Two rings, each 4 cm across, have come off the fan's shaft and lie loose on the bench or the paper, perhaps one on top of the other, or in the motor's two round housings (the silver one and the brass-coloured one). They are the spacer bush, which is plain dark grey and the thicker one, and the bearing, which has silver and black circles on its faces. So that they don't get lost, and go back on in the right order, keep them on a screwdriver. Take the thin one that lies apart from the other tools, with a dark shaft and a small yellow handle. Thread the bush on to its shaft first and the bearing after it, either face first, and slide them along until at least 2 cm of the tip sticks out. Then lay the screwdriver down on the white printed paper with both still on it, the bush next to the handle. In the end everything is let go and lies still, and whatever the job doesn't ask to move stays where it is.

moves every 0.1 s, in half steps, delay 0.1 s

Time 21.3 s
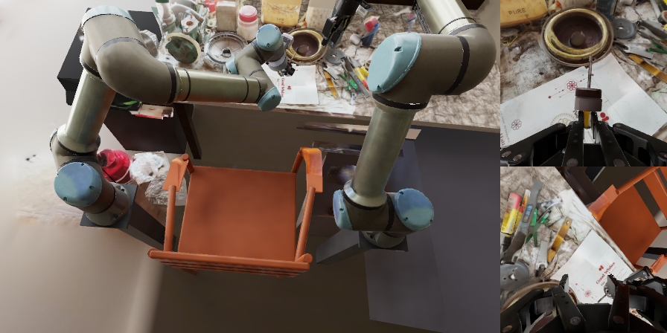C566 R573697468478595480429470436061 L534728459524590535583500444012

L497552490466500525490
L498560494473500518490
L498554498481500511490
L498544500490500507490
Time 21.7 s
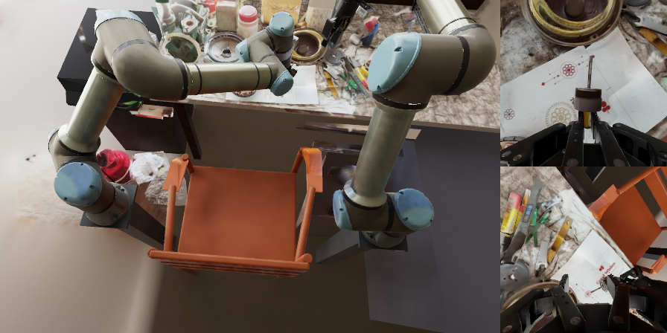C566 R573698468478595480429470436061 L533735458512598517583500444012

L498536502
L498522500
L500512500
L498508500
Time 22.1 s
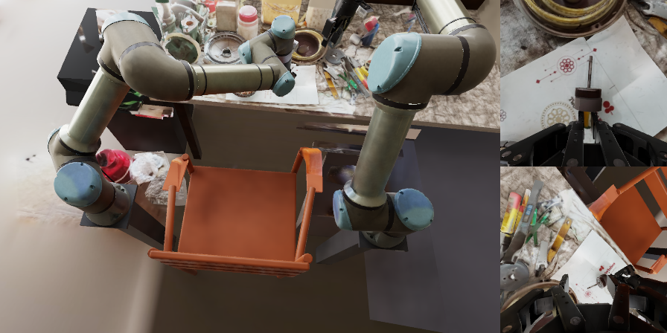C566 R573698468478595480429470436061 L533740458510598514583500444012

L500506500
L500506500
L500506500
L500506500
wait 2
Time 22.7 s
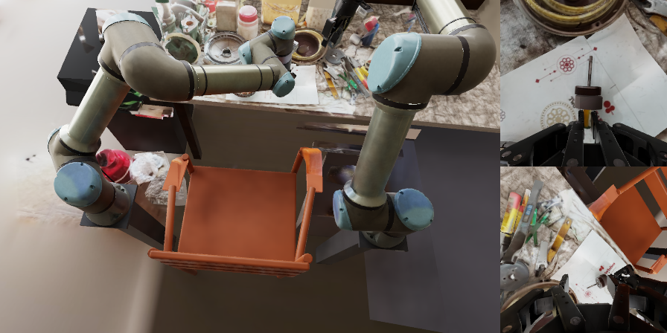C566 R573698468478595480429470436061 L533741458509599514583500444012

hold
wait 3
L500500500500500500523
L500500500500500500523
L500500500500500500523
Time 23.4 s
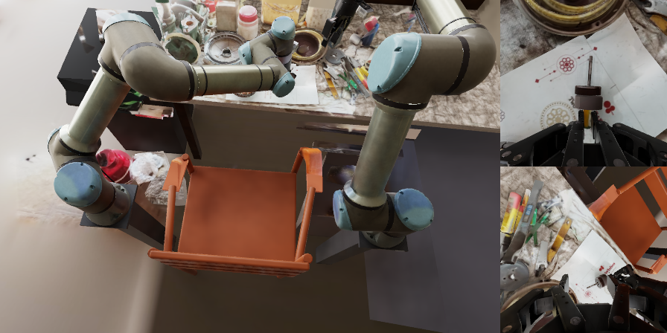C566 R573698468478595480429470436061 L533741458509599514583500444016

L500500500500500500516
hold
hold
hold
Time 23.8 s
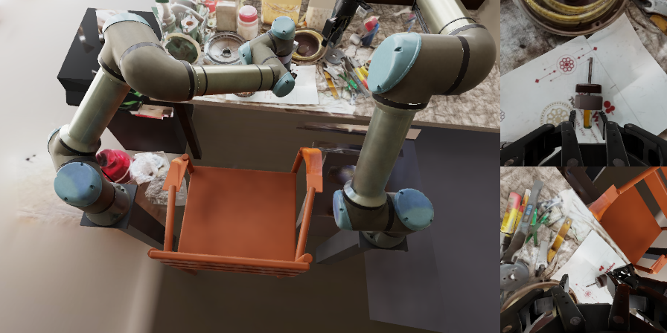C566 R573698468478595480429470436061 L533741458509599514583500444035

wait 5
L498478496
L496458494
L491420489
L491396487
L489376483
L489374483
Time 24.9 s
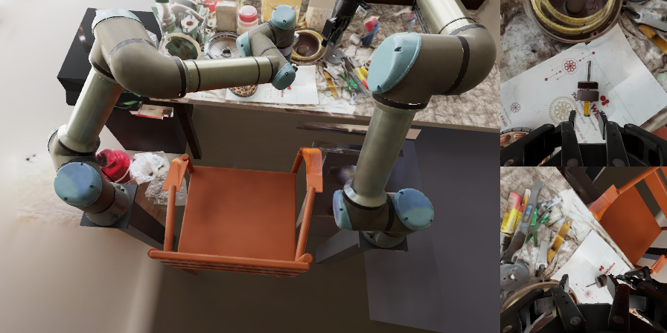C566 R573698468478595480429470436061 L532728456509599514583500444036

L491396485
L493422488
L496460494
L498480498
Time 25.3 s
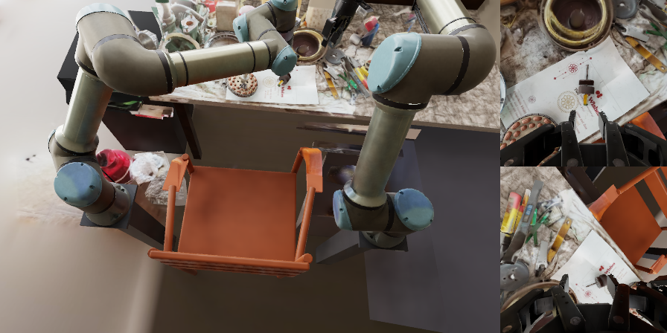C566 R573698468478595480429470436061 L530712454509599514583500444036

L500494500
L500494500
L500496500
L500496500
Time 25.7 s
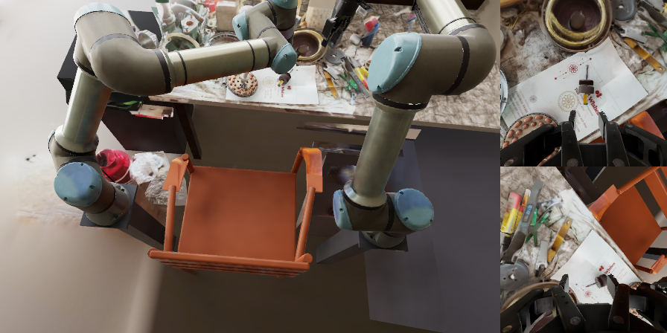C566 R573698468478595480429470436061 L530710454509599514583500444036

hold
hold
hold
hold
